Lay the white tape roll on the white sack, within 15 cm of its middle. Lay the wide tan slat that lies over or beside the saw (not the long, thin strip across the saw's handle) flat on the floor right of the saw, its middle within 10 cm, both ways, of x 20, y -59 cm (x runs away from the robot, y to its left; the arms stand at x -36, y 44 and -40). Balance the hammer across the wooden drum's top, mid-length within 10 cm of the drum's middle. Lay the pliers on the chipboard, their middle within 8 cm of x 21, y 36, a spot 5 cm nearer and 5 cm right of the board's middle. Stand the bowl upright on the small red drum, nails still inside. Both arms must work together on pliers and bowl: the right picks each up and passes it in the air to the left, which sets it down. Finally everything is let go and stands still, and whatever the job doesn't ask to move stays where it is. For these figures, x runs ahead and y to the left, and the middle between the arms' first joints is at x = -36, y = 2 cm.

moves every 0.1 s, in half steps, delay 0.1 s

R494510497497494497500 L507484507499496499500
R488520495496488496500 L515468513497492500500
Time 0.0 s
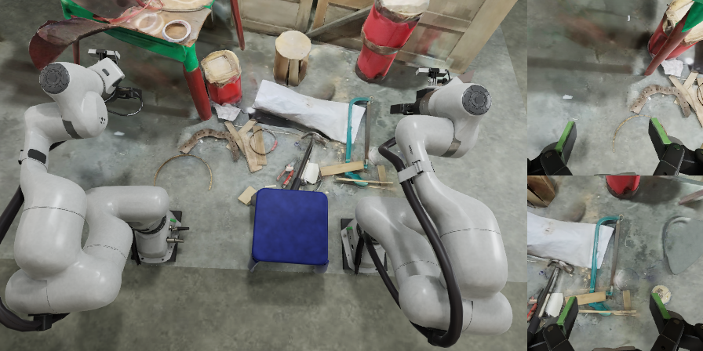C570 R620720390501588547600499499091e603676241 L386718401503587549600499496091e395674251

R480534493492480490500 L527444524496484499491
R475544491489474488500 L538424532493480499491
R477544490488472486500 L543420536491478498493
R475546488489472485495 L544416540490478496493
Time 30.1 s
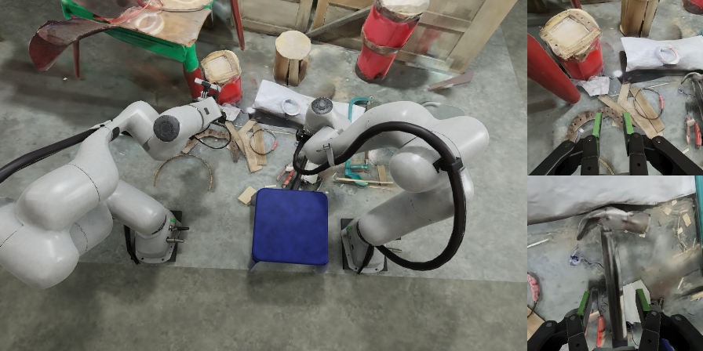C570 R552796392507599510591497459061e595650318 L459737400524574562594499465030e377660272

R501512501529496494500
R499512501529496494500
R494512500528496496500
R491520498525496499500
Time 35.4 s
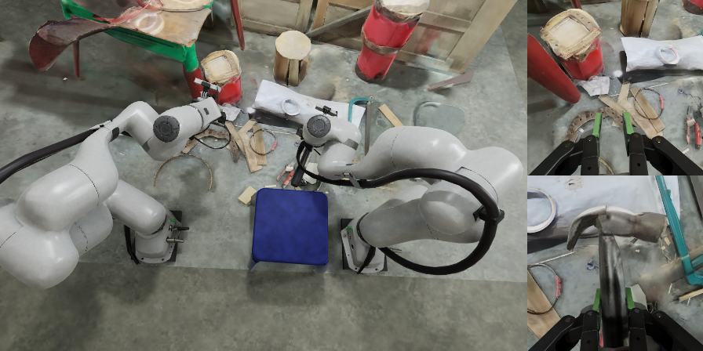C570 R551776390512593535592503460031e606648297 L459737400524574563594499465030e377660271

R510486495500498494490
R508484497500498494490
R507484498
R503486500
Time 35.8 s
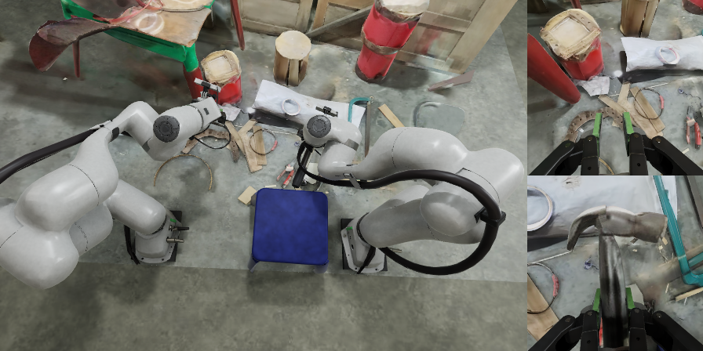C570 R552775390513593534592501461031e607648296 L459737400524574563594499465030e377660271

R501490501
R499496501
hold
hold
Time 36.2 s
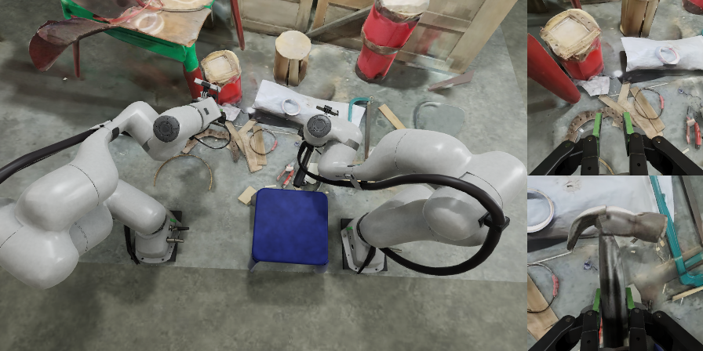C570 R552774390514593535592501461031e608648295 L459737400524574563594499465030e377660271

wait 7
R495494520500496500490
R492482539500490500490
R488468564500484500490
R489460584500480500490
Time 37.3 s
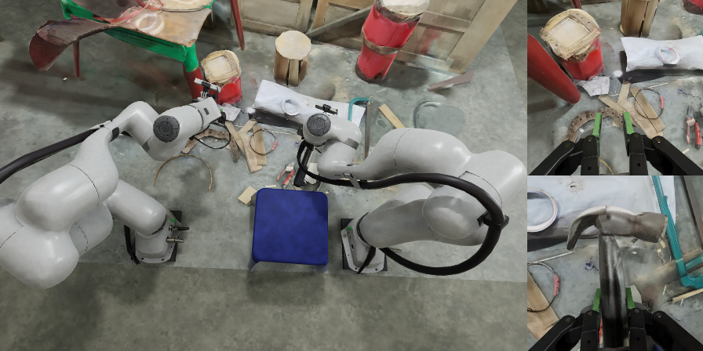C570 R551772392513593535594500465031e607648296 L459737400524574563594499465030e377660271

R489458593500480500490
R489458598500478500490
R488458600500478500490
R487458601500476500490
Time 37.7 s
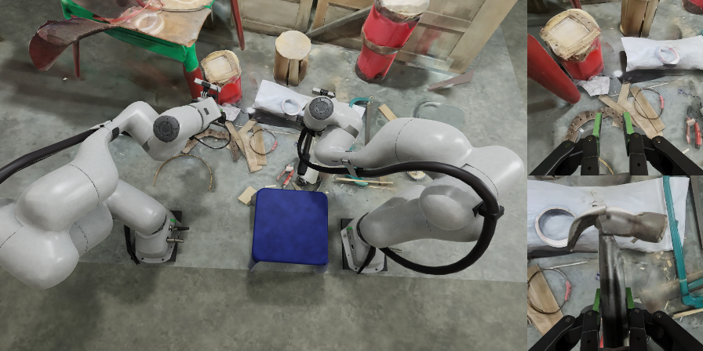C570 R549765404509593536597500476031e606648300 L459737400524574563594499465030e377660271

R488470581500482500490
R487472583500482500490
R484472586500482500490
R483468596501480501490
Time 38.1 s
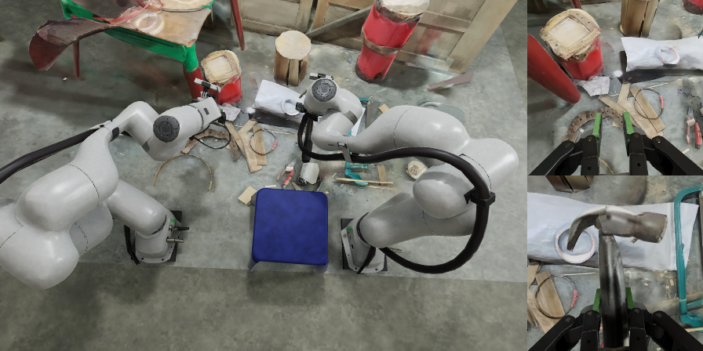C570 R548761414506593536599500484031e604648305 L459737400524574563594499465030e377660271

R486472581501484501490
R486474587501484501490
R483476590501482501490
R482474600501480501490
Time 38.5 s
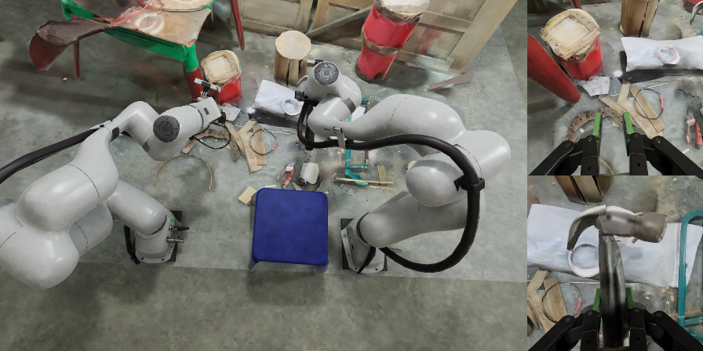C570 R546756426502593536600500494031e601648311 L459737400524574563594499465030e377660271

R486480587503484500490
R486484593503486500490
R485486597503486500490
R484484607503486500490
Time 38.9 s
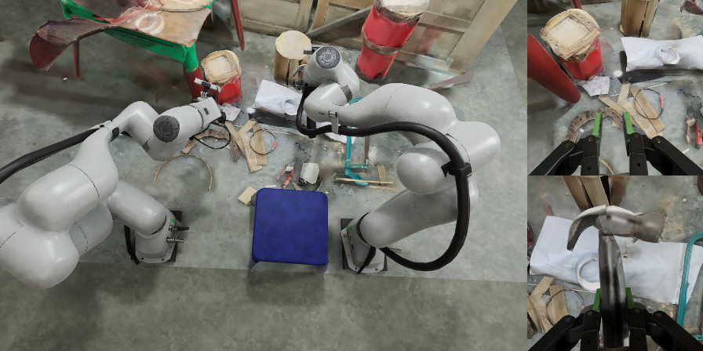C570 R543753437498593536600501503031e598649318 L459737400524574563594499465030e377660271

R489488593501488499490
R491490597501490499490
R492494601501490499490
R493492612503488497490
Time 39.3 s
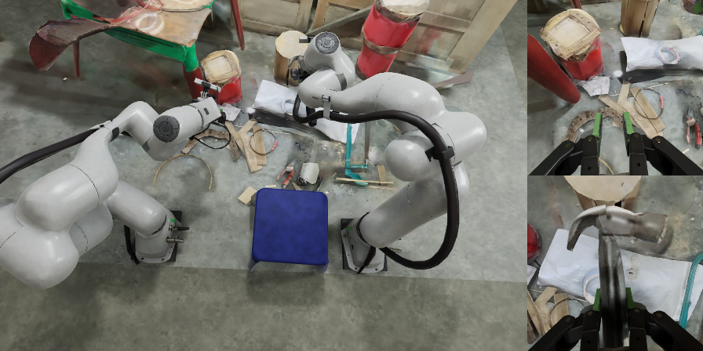C570 R540751448495593536600502510031e593652326 L459737400524574563594499465030e377660271

R501494598503492497490
R499496602503492497490
R498498606501492499490
R496496615501490499490
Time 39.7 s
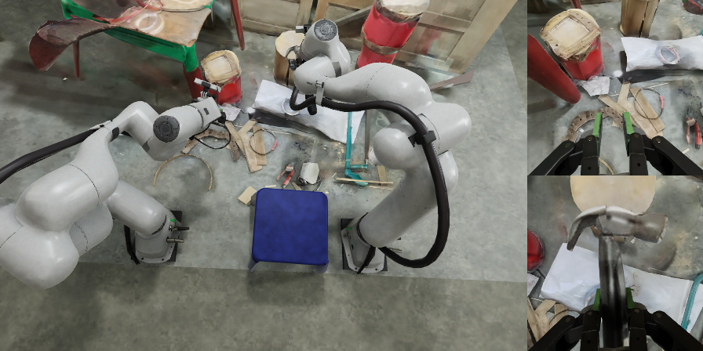C570 R538751460493593536599501515031e589656334 L459737400524574563594499465030e377660271

R498496598501494499490
R497498602501492499490
R494498605501492499490
R491498614501490499490
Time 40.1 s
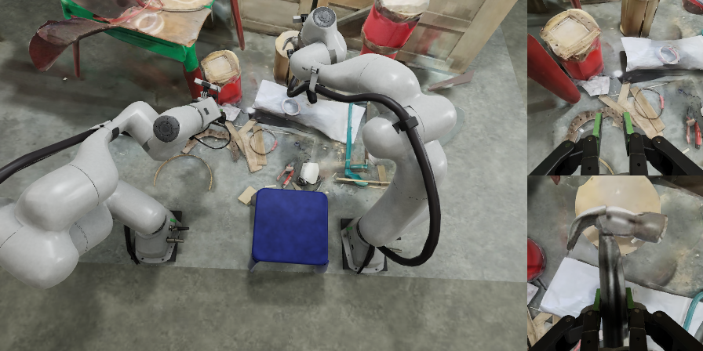C570 R536751472492593535598501520031e586661342 L459737400524574563594499465030e377660271

R496498599501494499490
R497498605503494500490
R495498609503492500490
R493496618503490500490
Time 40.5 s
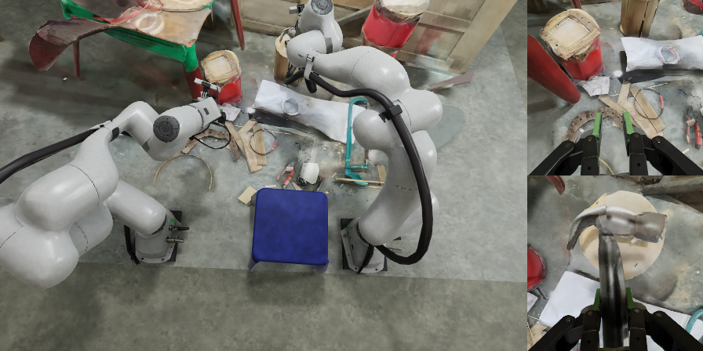C570 R534750483490593535597501525031e583668351 L459737400524574563594499465030e377660271

R498498603503492500490
R500524595
R500550586503496500490
R501556574
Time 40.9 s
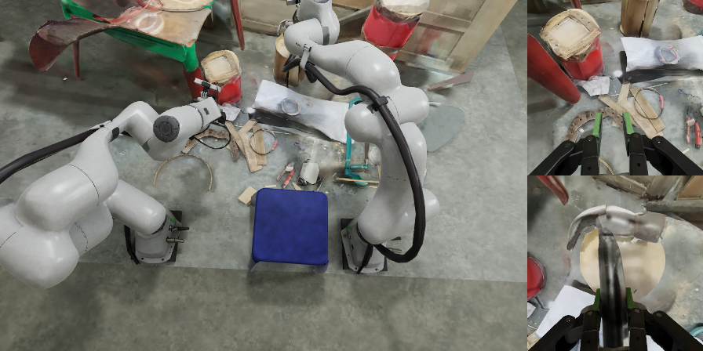C570 R533752494489593534596501529031e581677360 L459737400524574563594499465030e377660271

R504560558
R509558543
R510546533
R511534529
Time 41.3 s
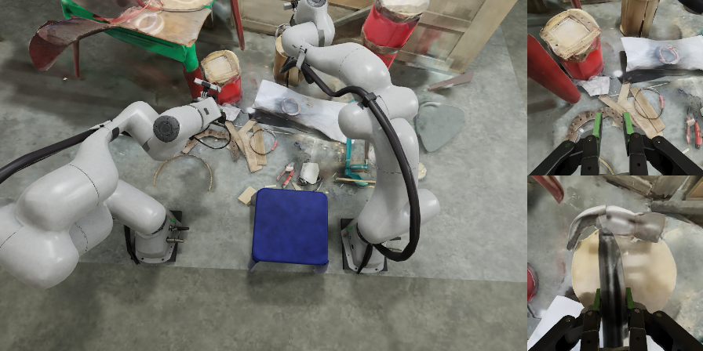C570 R532763497489594532595501530031e579683365 L459737400524574563594499465030e377660271

R511516529507500501490
R513506528507500501490
R513500528507502501490
R513498528507502501490
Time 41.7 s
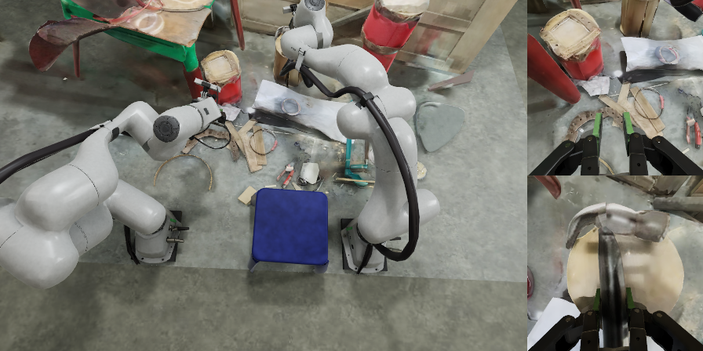C570 R532765498489594532595500531031e579685366 L459737400524574563594499465030e377660271

R513498528507502501537
R511500524506502503537
R509500517504500501537
R504508504500500500529
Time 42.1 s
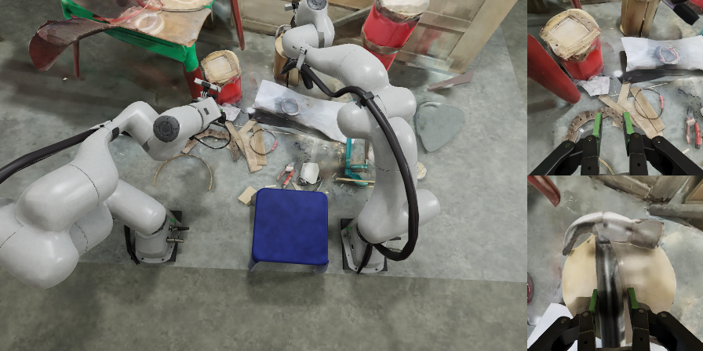C570 R533763501488593536595501530048e580686367 L459737400524574563594499465030e377660271

R501520496499500499520
R500522494499500499511
R500518494
R501510496
